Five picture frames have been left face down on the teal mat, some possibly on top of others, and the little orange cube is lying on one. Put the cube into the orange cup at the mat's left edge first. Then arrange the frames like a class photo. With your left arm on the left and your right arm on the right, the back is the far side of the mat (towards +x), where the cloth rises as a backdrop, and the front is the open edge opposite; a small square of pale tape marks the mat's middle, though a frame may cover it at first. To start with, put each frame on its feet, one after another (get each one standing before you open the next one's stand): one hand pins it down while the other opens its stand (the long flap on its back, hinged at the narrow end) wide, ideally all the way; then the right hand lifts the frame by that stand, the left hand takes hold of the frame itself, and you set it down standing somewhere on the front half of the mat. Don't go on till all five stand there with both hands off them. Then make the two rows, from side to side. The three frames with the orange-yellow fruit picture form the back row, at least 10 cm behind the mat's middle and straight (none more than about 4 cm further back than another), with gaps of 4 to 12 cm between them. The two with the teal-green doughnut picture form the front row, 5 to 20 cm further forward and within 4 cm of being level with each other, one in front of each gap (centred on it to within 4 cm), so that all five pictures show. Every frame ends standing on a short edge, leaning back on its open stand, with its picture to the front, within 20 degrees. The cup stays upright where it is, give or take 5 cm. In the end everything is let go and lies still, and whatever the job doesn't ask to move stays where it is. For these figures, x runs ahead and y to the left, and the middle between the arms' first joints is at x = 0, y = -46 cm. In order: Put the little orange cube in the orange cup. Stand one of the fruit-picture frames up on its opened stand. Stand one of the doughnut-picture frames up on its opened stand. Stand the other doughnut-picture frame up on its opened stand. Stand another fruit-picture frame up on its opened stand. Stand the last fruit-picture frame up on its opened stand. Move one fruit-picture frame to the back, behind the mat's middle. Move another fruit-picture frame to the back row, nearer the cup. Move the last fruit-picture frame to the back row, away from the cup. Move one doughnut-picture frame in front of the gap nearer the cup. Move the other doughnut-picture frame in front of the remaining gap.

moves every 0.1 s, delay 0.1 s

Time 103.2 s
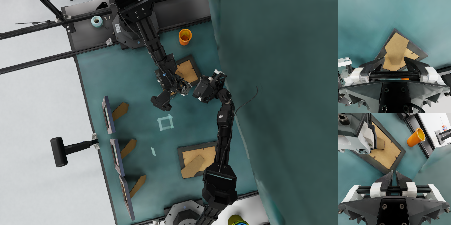C587 R537729304464567565545451575006 L508730297513597521413501549065

R500500500500500500500 L500500500500500500500
L500500500
hold
R499502499
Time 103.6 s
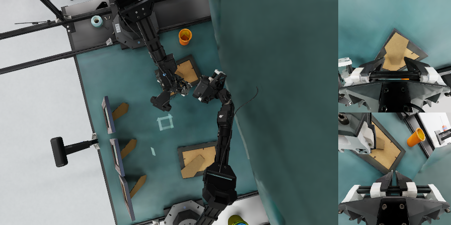C587 R537729304464567565545451575006 L508730297513597521413501549065

R499503499 L500503500
R500505499 L500506502
R500504499 L500508502501499500500
R500505499 L499511503
R499505499 L499511504
R500505499 L500511504
R500505499 L500512504
R500505499 L499511503
R500505499 L500511503
R499505499 L500511503
R500504499 L500511503502499500460
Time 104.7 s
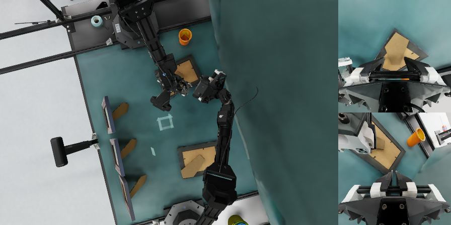C587 R537729304464567565545451575006 L508730297513597520413501549065

R500504499 L500511503502499500460
R500504499 L498509504502498501460
R499503499 L499509505502499501460
R499504499 L499509504502498501460
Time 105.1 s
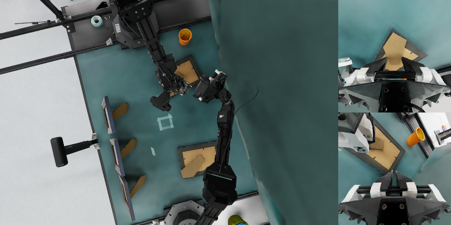C587 R538729304464566566545450574006 L508730297513597520413501549047

R499504499 L499509504502498501460
R499503499 L499509504
R499503499 L499509505
R499503499 L499509504
R499503499 L499509505
R499503499 L499509504
R499503499 L499509504
R499503499 L499509504
R499503499 L499509504
R499504498 L499509504
R499503499 L499509505
R499504499 L499509504
R499504499 L499509504
R499503499 L499509505
R499504498 L499509504
R496510496498499500500 L499501502499499502490
R494515494497498500500 L500493501496500502490
R493518492496498500500 L501488502488500506490
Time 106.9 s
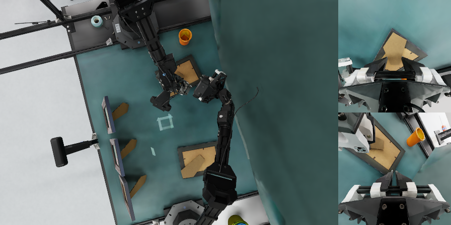C587 R538729304464566566545450574006 L508730297512597520413501549047

R492520492495498500500 L501485503481499510490
R492520492495498500500 L502486503477499512490
R493519492495498500500 L501487502477498512490
R493519492496499500500 L502489502478498511490
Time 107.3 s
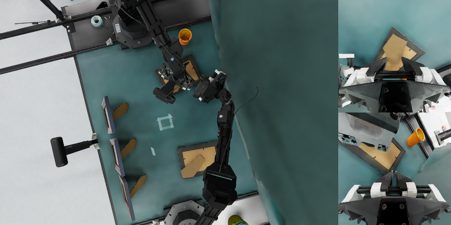C587 R538729304464566566544450574005 L508726299500600499413501550047

R493519492496499500500 L502490502479498510490
R492519492496499500500 L502491503479497511490
R492519492495498500500 L502492503479497511490
R492519492495498500500 L502492503479497511490
